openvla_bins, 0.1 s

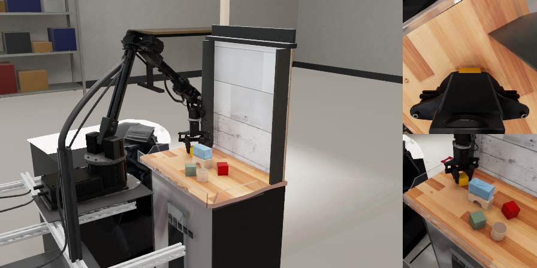R -22 47 1271, -1 96 29, 100 -2 8, 30. Camera 445, 0 -95 -30

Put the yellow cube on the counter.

129 121 128 130 129 126 223
